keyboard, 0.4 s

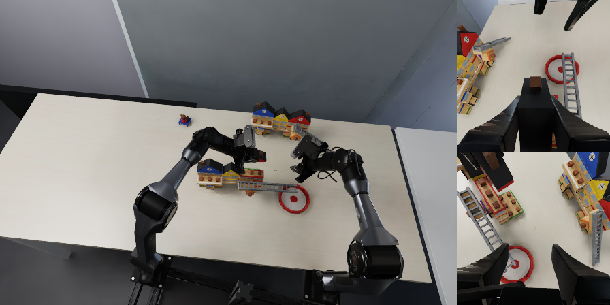R 268 813 453, -35 82 45, 63 -15 76, 56. L 113 823 484, 75 65 9, 3 11 -99, 31. Camera 1056, 2 86 51, 100 -3 0

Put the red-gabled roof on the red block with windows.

L> d8 f23 s9 k2 e2 j1 x11
